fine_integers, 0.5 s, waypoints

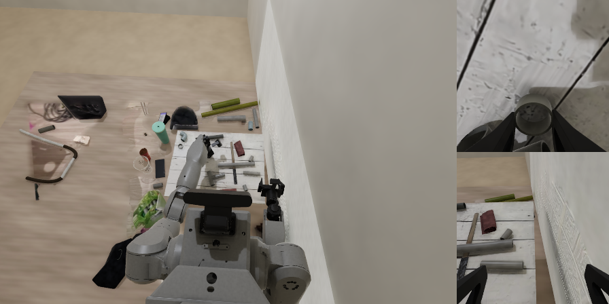R 441 -243 206, 93 0 -36, -1 -100 -2, 89. L 668 130 21, 6 -9 -99, -86 -50 -1, 32. Camera -31 -33 1440, 46 2 -89, 5 -100 1
44100,-24280,20582,-25796,401,-17706,8896,66782,12976,2126,26808,-15402,1563,3221

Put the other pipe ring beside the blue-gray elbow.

44100,-24280,20582,-25797,401,-17706,8896,66672,12433,2031,26618,-15466,1529,0
